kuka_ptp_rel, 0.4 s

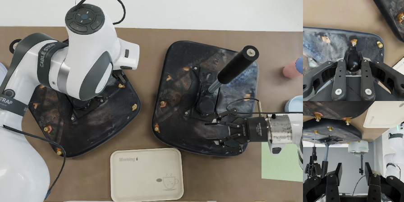R joints -7 -9 5 -134 68 100 56, 449 -181 238, -7 91 -42, -100 -7 1, 45. L joints -32 29 7 -70 -4 99 29, 646 130 212, 0 0 -100, -78 -63 0, 26. Camera 450 15 874, 15 -1 -99, 1 -100 1

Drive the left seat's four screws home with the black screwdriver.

R: GRIP(45.2)
L: PTP_REL {A1 -0.46, A2 -0.12, A3 0.59, A4 -0.24, A5 -0.26, A6 0.14, A7 1.39}
L: GRIP(0.0)
